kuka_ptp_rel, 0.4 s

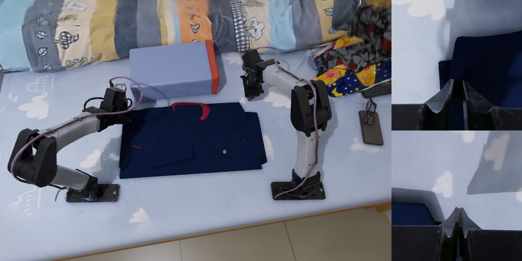R joints 21 120 92 -43 5 13, 413 -249 48, 32 3 -95, 13 -99 1, 0. L joints -24 82 43 -14 -16 -19, 315 296 62, 64 1 -77, 1 -100 0, 10. Camera -209 -21 983, 44 1 -90, -1 -100 -2

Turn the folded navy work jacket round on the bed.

R: PTP_REL {A1 0.58, A2 -1.55, A3 -5.90, A4 4.07, A5 0.28, A6 0.30}
L: PTP_REL {A1 0.02, A2 0.08, A3 -0.02, A4 0.08, A5 0.01, A6 0.02}
L: GRIP(0.0)
